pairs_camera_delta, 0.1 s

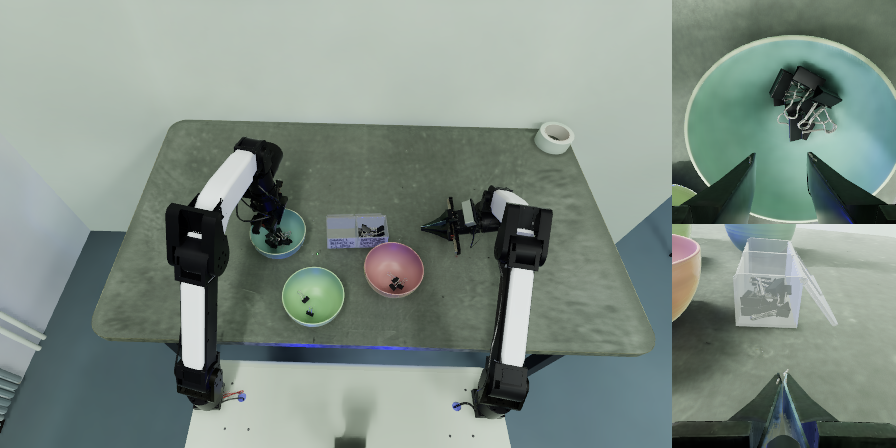R 248 12 1080, -97 11 22, 2 -86 51, 0. L -156 6 992, 7 64 76, 27 -75 60, 31. Camera 922, 1 -56 -83

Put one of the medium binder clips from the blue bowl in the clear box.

R: position x=+0 y=+0 z=+0 rotation rx=-0.1 ry=-0.1 rz=-0.1 | L: position x=-2 y=+2 z=+6 rotation rx=+1.8 ry=+3.1 rz=+6.2 grip=-2
